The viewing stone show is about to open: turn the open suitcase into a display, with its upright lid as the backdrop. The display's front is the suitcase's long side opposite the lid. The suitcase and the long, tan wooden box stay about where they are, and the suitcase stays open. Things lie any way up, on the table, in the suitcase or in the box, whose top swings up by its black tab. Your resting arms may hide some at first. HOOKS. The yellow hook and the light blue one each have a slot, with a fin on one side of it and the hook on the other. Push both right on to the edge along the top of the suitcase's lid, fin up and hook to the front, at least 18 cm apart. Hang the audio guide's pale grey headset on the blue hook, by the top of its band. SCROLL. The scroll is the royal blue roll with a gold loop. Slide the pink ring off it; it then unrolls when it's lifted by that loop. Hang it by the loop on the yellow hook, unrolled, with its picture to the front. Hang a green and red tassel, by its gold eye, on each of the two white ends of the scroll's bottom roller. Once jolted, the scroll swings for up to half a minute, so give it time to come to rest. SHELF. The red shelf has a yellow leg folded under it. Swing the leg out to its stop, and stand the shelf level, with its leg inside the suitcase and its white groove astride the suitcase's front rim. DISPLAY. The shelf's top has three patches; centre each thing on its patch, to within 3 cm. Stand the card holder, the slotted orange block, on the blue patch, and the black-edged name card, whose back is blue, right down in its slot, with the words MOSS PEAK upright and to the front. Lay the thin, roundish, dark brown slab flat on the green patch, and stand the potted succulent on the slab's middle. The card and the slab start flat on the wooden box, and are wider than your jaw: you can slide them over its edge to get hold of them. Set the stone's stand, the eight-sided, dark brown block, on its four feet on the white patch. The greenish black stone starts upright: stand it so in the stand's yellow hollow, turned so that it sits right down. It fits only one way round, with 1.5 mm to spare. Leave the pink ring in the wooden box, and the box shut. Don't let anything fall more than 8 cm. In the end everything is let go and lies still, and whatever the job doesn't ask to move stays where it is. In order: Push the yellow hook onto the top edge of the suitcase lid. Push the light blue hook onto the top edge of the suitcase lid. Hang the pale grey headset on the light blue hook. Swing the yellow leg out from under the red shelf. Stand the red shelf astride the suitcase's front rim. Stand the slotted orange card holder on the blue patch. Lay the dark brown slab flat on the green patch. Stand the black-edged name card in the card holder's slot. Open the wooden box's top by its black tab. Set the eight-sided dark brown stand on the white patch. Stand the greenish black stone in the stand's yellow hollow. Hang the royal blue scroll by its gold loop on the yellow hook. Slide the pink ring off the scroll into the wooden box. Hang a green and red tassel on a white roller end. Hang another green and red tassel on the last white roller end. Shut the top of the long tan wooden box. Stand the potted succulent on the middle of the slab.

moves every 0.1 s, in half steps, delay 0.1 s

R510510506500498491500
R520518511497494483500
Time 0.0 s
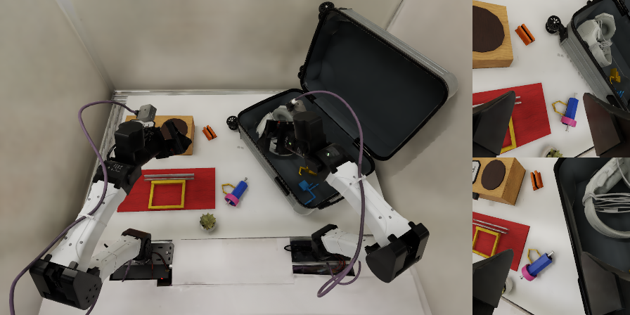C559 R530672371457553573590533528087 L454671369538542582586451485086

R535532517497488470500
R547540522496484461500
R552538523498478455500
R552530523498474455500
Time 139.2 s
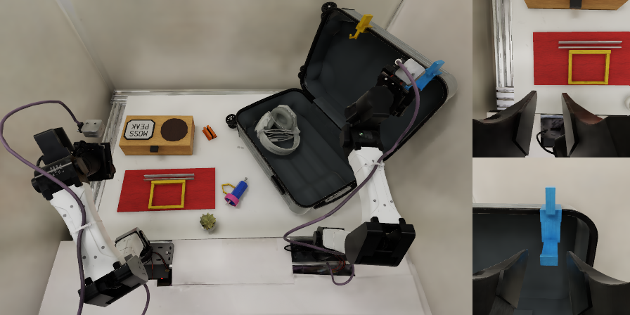C559 R619620380585480549550500413049 L405669341496575566600500506031

R493512488
R494510490
R496504493
hold
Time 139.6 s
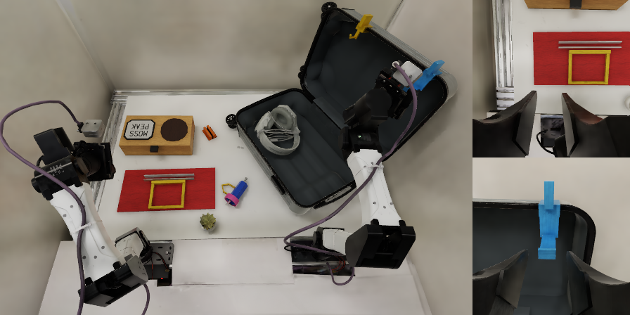C559 R618622378585481549550498413049 L405669341496575566600500506031

hold
hold
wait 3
R492528502496500509500
R483554503491500517500
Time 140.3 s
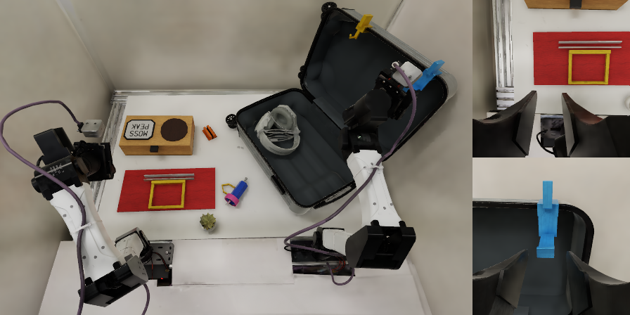C559 R618622378585481549549498413049 L405669341496575566600500506031

R474582508486498524500
R471598510481498527500
R469604511479498528500
R465604515478494531500
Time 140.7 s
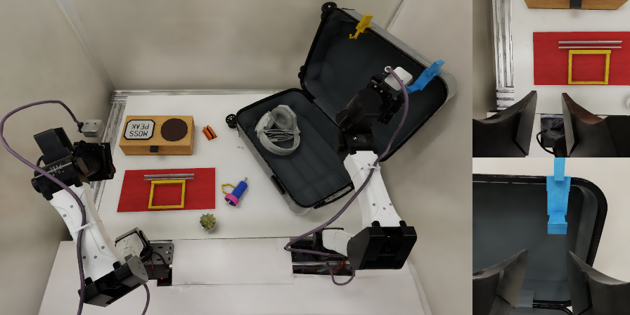C559 R613632380585492552552498414049 L405669341496575566600500506031

R461606520478492531500
R461604524478490531500
R456598532479488532500
R452590537481484536500
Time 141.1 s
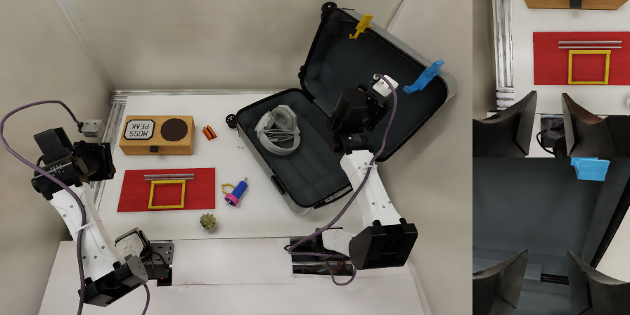C559 R607647383582509556557496418049 L405669341496575566600500506031

R456566532486486533500
R451560530488484536500
R444562532489484541500
R455548526490488535500
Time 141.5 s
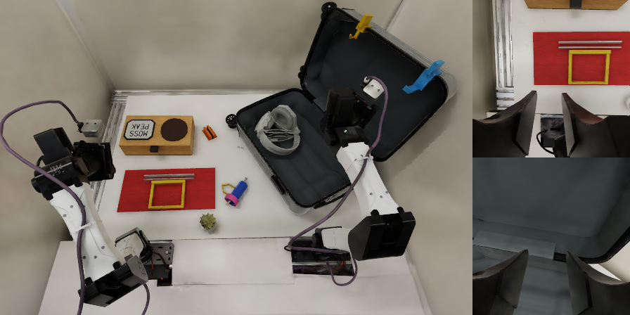C559 R601657388574525562564499423049 L405669341496575566600500506031

R449552524490490540500
R444554523488492544500
R434556521487492551500
R428560520487494554500
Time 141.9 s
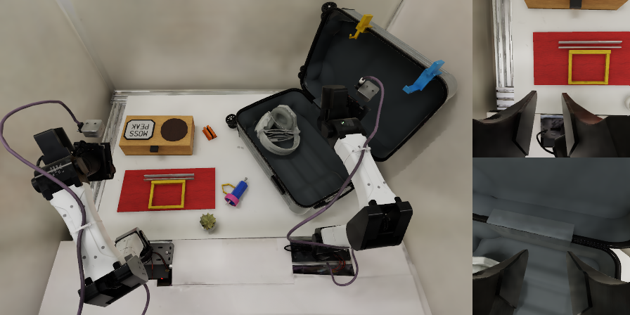C559 R593665392564542564568507427049 L405669341496575566600500506031

R428562511484500557500
R428560506484504557500
R429554504482508558500
R430552498481510556500
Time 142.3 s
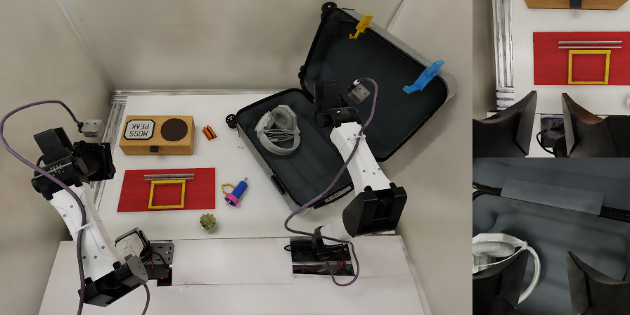C559 R583674394550561561566519427049 L405669341496575566600500506031

R432548493479514556500
R432546490478518554500
R433544487477522552500
R435542486476524551500
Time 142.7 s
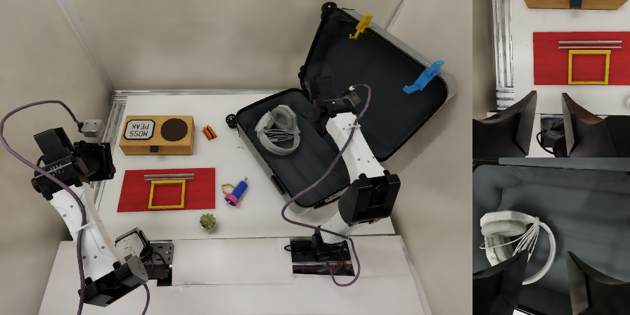C559 R574681395536577552556527422049 L405669341496575566600500506031

R436540484473528550500
R437536483472530548500
R440534483471532546500
R443534480469534543500
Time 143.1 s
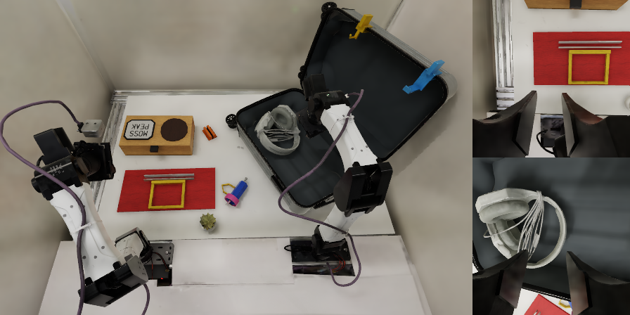C559 R565687394523589540541529413049 L405669341496575566600500506031

R444532479468536541500
R444530479467538539500
R447530479465538536500
R448530481464540534500
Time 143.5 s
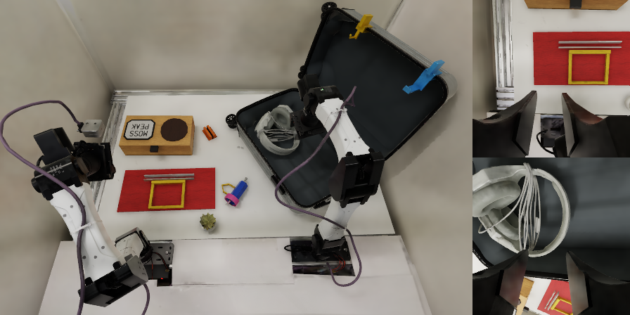C559 R557692393510596526523523405049 L405669341496575566600500506031

R451530482463542532500
R451532482462544531500
R456528483462542526500
R461526483464540522500
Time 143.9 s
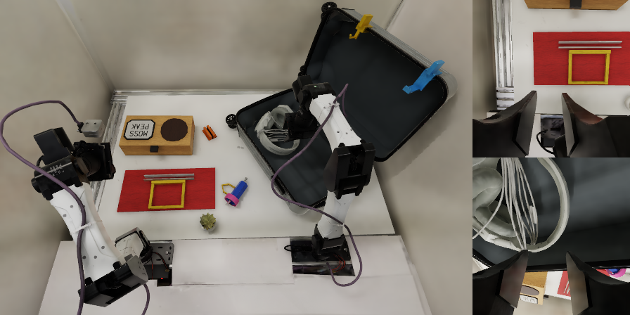C559 R550698393499599512503512401049 L405669341496575566600500506031

R468522484469534518500
R480512481475526512500
R485508486477522508500
R487506489479520507500
